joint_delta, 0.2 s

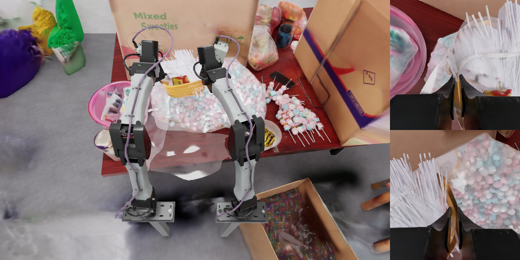R joints 19 112 110 -30 24 28, 538 -62 278, 86 -14 -49, -27 -94 -21, 10. L joints -4 109 112 -44 -9 -27, 510 164 279, 77 10 -64, 33 -91 26, 7. Camera -195 -4 957, 53 1 -85, 1 -100 0

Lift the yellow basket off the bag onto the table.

R503452462541532506490 L495456460567519493493
